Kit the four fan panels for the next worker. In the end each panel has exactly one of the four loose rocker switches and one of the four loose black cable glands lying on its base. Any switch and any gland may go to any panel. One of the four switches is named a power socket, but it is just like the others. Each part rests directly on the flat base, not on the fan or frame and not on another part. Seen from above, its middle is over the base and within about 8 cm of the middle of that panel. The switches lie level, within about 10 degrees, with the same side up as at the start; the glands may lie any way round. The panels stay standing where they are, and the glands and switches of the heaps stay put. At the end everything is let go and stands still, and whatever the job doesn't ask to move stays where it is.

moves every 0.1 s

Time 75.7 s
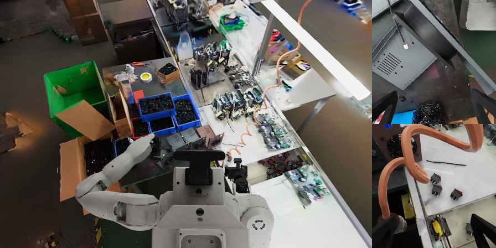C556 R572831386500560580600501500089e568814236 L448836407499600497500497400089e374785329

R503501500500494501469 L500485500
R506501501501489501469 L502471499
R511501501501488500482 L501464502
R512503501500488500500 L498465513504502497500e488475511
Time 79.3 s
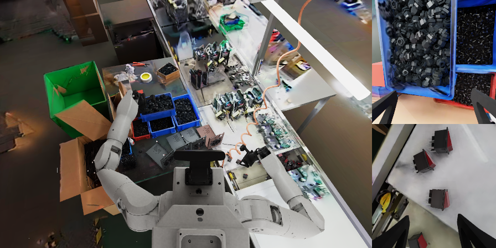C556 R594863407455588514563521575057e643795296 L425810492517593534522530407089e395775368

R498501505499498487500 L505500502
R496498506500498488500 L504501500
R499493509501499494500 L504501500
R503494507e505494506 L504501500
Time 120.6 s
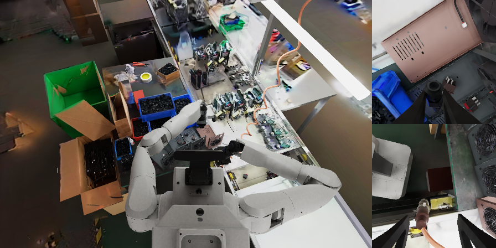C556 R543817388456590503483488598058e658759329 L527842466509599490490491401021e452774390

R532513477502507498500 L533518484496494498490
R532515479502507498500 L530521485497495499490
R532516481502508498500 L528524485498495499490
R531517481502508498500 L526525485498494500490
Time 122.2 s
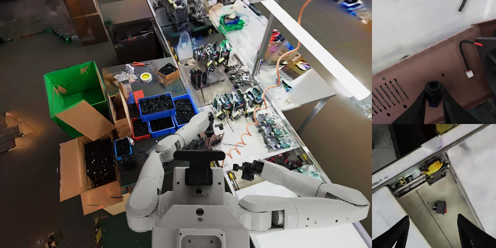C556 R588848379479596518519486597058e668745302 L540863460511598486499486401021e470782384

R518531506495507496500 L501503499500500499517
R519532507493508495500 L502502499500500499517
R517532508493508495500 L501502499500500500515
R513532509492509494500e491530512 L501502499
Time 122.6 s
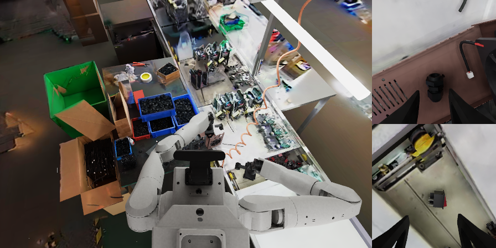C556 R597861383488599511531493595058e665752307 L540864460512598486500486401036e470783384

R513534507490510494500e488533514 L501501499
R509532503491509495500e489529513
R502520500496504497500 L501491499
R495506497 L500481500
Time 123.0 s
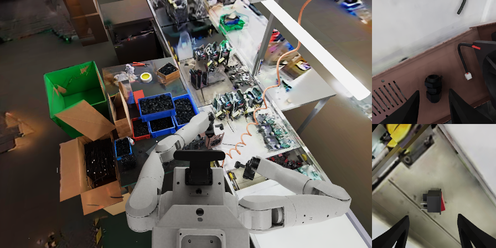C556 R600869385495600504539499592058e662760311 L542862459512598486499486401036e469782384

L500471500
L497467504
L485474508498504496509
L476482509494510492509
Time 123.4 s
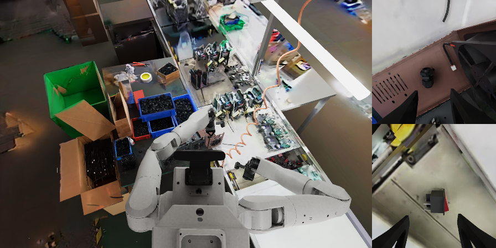C556 R600870384495600503539499592058e662761310 L541851458516597482492483402041e463780386

L463491508495511493505
L455496507499509496500
L459497504500507497500
L462498500501507497500
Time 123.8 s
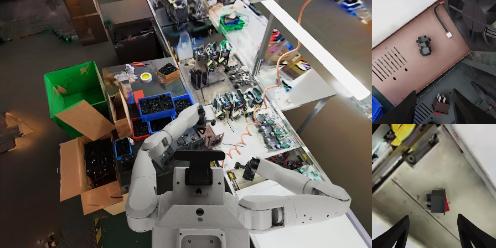C556 R600870384495600503539499592058e662761310 L526849460520596478479483404044e450779387

L462499498502508497500
L466499496502508497500
L462500497502508498500
L459501496502508498500
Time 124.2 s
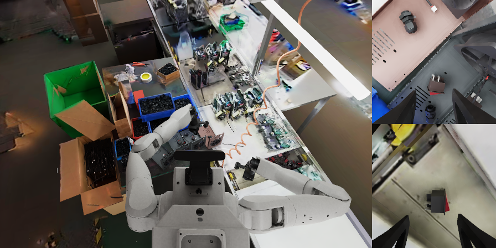C556 R600870384495600503539499592058e662761310 L514849459521596479466487407044e437780385

Re501496504 L462501496502507498500
Re501496504 L462503495502507497500
R500497503 L461504494502509497500
R502495509 L464504495502508497500
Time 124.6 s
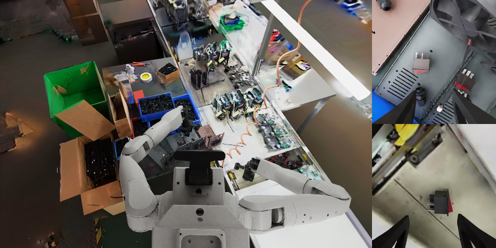C556 R599870384495600503539500592058e662760311 L500850456523595479454492412044e424780381

L462506495503507497500
R501503496 L464508494503507497500e468496490
R500501497 L467508493502507498500e472495491
L477505497501505499500
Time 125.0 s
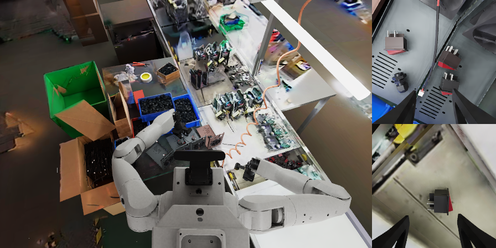C556 R600870383495600502539500592058e662760311 L487853453524595480446496416044e414779377

L483503499501504498500
L487503498502505498500
L488504496502505498500
L487506496501504498500
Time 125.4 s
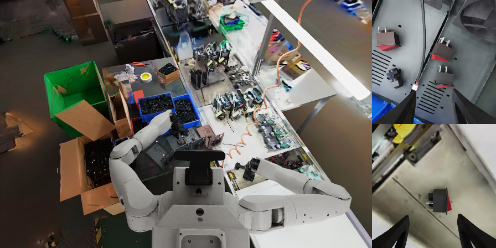C556 R600870383495600502539500592058e663760311 L484854452526595481439500420044e410779375

L488506497
L490505498500502500500
L491504499501503499500
L491503499501502499500
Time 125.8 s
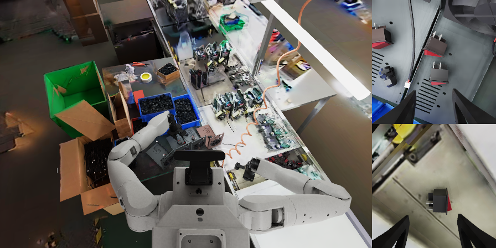C556 R600870383495600502539500592058e663759311 L481855451527594480437502423044e408779374

Re501496505 L490504498501502500500
Re501496505 L492503498
R500498504 L497501499
R500497505
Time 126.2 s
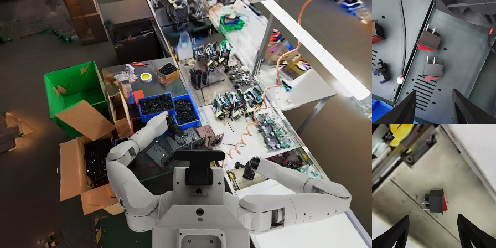C556 R600869385495600504539498592058e663759312 L478856451527594481436502423044e407779373

R500503496
R500504495
R500502498
hold
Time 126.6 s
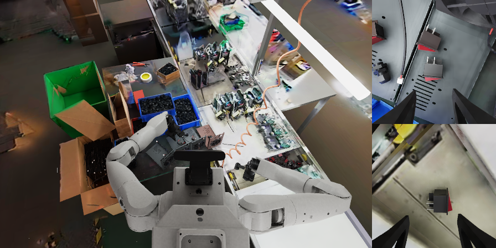C556 R600870383495600502539500592058e663759312 L479856451527594481436502423044e407779373

hold
hold
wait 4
R498502505499498501500 L502505498497502493500
R497503510498497501500 L504511497494504487500
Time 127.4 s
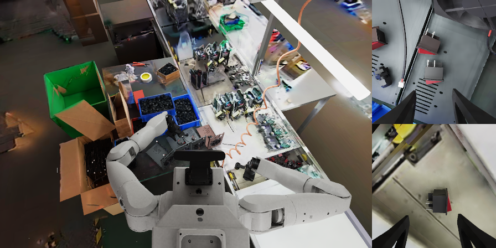C556 R600871384495600501538501592058e662759313 L480856451532592478433505426044e407780373

R497509510 L503518496495501492500
R495515505 L503521494
R496517500 L509517492
R498516497 L510513494
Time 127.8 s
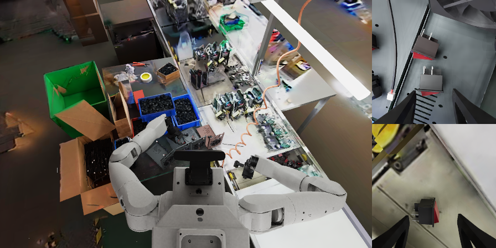C556 R600874388494600502537500593058e661762316 L481863449536590475434506426044e410783372

R498513496499499500491 L506509497
R497510498499499500491 L502507498
R498508499500500500488 L501506499500500500496
R498507499500500500494 L501506499
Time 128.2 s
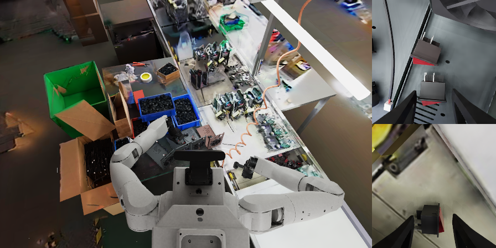C556 R599877388494600502537500593044e660764317 L482866449536590476434506425041e411784372

R498505497499500500460 L502504498500500500460
R498503497499500500460 L502503498500500500460
R498501498500499500468 L501502498499500500470
R499501498500499500468 L500502499499499500470
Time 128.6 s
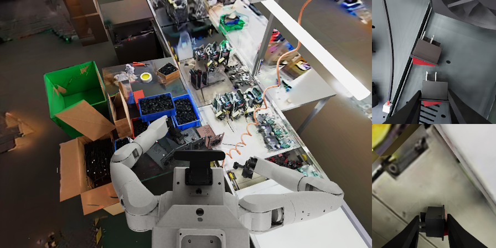C556 R599878388494600502537500593033e660764317 L482866449536590476434507425031e411784372

R499501498499500500468 L501502498500500500470
R500491497 L499492500
R500481497 L498482501
R501481499 L496475503
R506488501 L494474506
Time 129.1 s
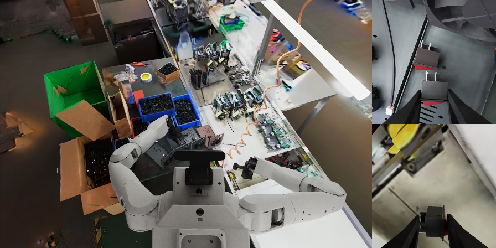C556 R598875385494600500536503593033e661762316 L482862447536590474433506426031e409783371

R505492502 L494476508
R502493501 L495480506
R501494500 L497486503
R502495501 L497488503
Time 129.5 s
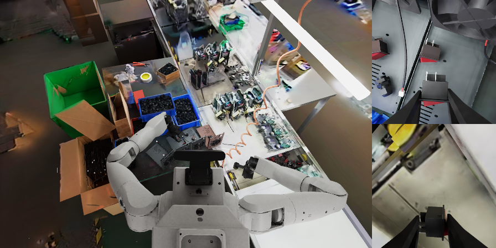C556 R598873385494600500536502593033e661761315 L481856448536590475433506426031e407781372

R503495501 L497490503
R502496501 L498489503
R502496501 L498487504
R502496500 L497488504
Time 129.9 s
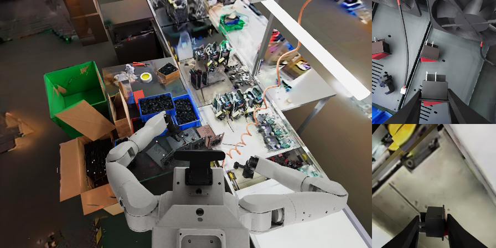C556 R598872385494600500536502593033e661760315 L481853449536590475433506426031e406780372

R502496500e502493502 L497491504
R503497501e502494502 L498494503
R503495505 L499496502
R502496505 L499497502
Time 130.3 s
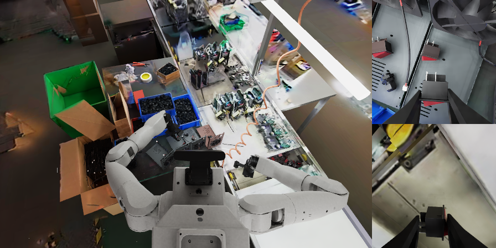C556 R599870387494600501536501593033e662759316 L481852449536590475433506426031e405779372

L499498502
L499498501
hold
hold
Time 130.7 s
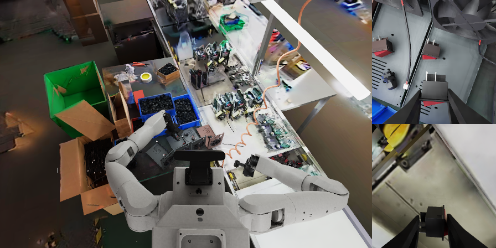C556 R599870387494600501537501593033e662759316 L480851449536590475433506426031e405779372

hold
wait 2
R492490495503494500490 L488498491
R485480490506488501490 L476497483499500501490
R484479488506488502490 L471498483
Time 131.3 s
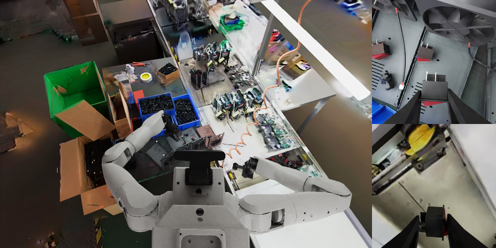C556 R595866383493600505527497596033e663756313 L477848446536590475433507426031e400778369

R486476491506489502490 L467503482499500502490
R484473492506488501490 L469502478
R483473492505489502490 L474501479499502501490
R481473493505489502490 L473502481
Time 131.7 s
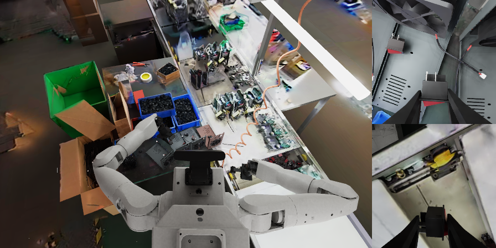C556 R589857379490599510511491599033e665751309 L465849439534590474432505427031e390776363

R481471493505489502490 L472502482499501501490
R480469493505488502490 L474503479499502501490
R479470495504489502490 L472506479498502501490
R479469498503489502490 L472508479
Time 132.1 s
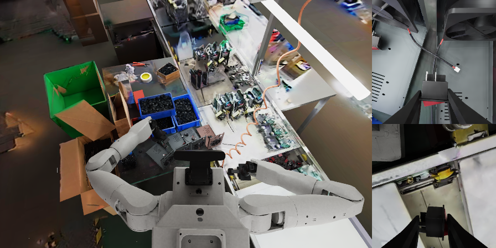C556 R581846376485598514496486599033e667747307 L456849432533590472431503428031e383774357

R478470499503489502490 L473509479498502501490
R477469502503490501490 L474513478498503502490
R478469506503491501490 L476515479499502502490
R477469508503491501490 L477516480499502502490
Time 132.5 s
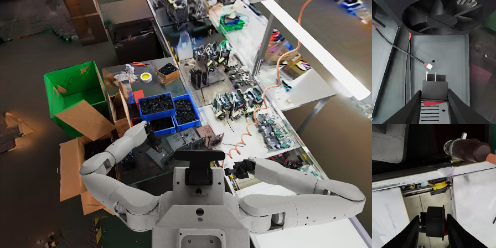C556 R573834375482597514483483597033e667746309 L447852424530590470428501430031e378772351

R475471512502490500490 L485520487
R473472515501490500490 L494523494
R473472518502491500490 L501523498
R474474522501492500490e490516529 L504519497
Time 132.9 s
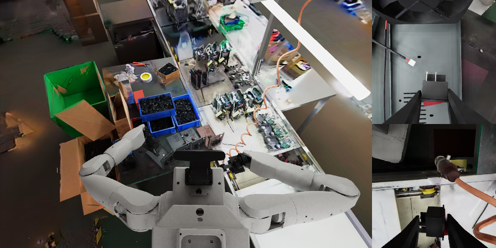C556 R565823380482598512471483594033e664749317 L443860422529591469428499430031e378774349

R475477524500493499490e487518533 L503516497
R475481525501494499490 L501513498
R476489520497494497490 L500511499
R478485530499495497490 L501509498
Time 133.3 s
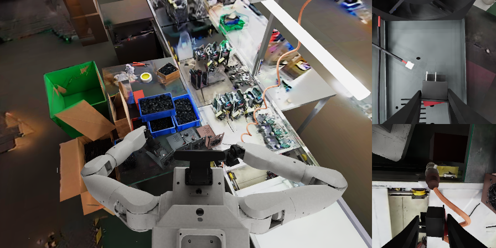C556 R557817388484598508462487592033e659754330 L443863422529591469428499430031e379775350

R478483537502496497490 L502508498
R479486537501497496490 L501507498
R480490536500497496490 L501506498
R480491538501497496490 L501505498
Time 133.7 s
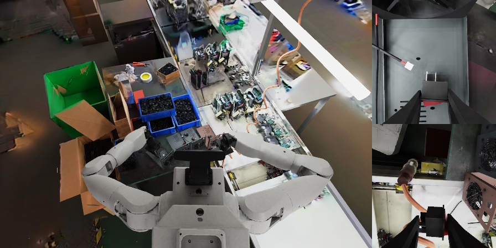C556 R550812402490599508458488590033e650757346 L444865422529591469428499430031e379776350

R482495535500498495490 L501504498500501500517
R482496536500498495490 L501504498500501500517
R483497537500498495490 L500503498500500500515
R484499538500499495490 L500502499
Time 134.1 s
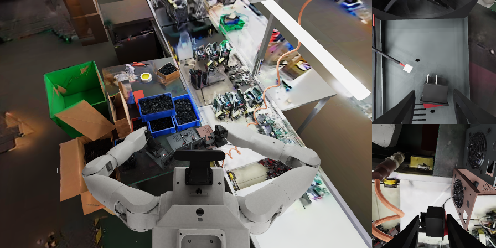C556 R545812415498600507456492590033e640757359 L444866422529590469428500431046e380776350

R484501538500499494490
R485502537499499495490
R485504536499500495490 L499493500
R486506536499500495490e471489530 L499486500
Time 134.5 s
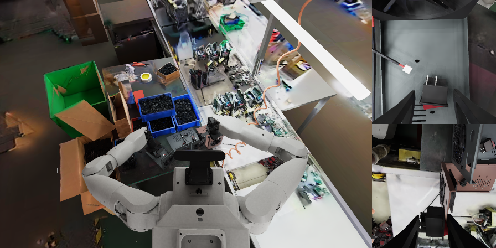C556 R541815429506600505456498590033e630757370 L444865421529590469428499431046e379776350

R487507536499500495490e471486530 L500482501
R487506536499500495490 L499479502
R488506538500501496490 L499475504
R489510535499501496490 L499475503
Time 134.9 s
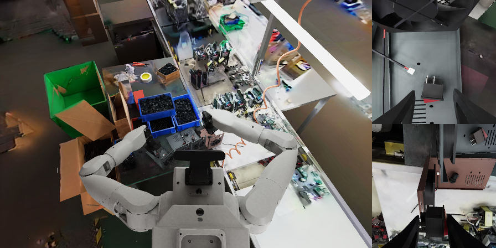C556 R537819443513599503457502590033e619754379 L444858421529590468427499431046e377774349

R490514533497501496490e468497521 L501483505499494500521
R491518531497502496490e466499520 L504490505498489500521
R490516532497502497490 L506494504497487501512
R490518530497501498490 L509495506497487501500
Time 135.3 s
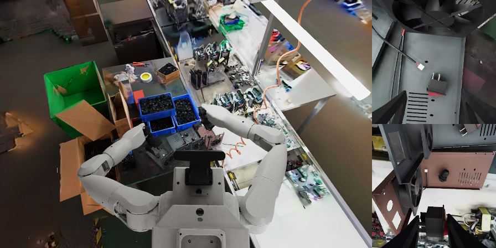C556 R536827455519598499460509591033e606755386 L446854422532590470438496421066e377772349

R492523528497502498490 L513495508497487500500
R492524526496502499490 L516496509498487500500
R493529522496502500490 L519497509497487500500
R493533519496502500490 L519498509497487499500
